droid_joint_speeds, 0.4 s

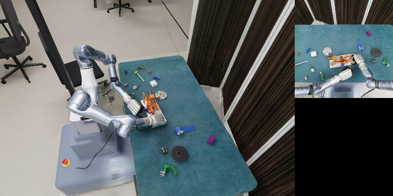R joints 54 -93 8 -90 -34 57 -17, 415 -90 57, -13 78 -61, 99 14 -3, 43, tips -23 93 113, -39 129 134, -34 77 77, -48 82 64, -65 80 58. L joints -41 -110 -16 -86 96 39 88, 337 -46 79, 59 -7 -80, 13 -98 18, 58, tips -4 89 127, 11 135 149, 13 82 71, 32 78 72, 49 80 66. Camera 225 -829 1142, 12 65 -75, 98 -19 -1

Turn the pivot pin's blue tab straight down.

[0.00, 0.00, 0.00, 0.00, 0.00, 0.00, 0.00, 0.54, 0.000, 0.000, 0.000, 0.000, 0.000, 0.000, 0.000, 0.000, 0.000, 0.000, 0.000, 0.000, 0.000, 0.000, 0.000, -0.02, 0.00, 0.00, 0.03, 0.01, 0.00, -0.03, 0.38, 0.000, 0.000, 0.000, 0.000, 0.000, 0.000, 0.000, 0.000, 0.000, 0.000, 0.000, 0.000, 0.000, 0.000, 0.000]
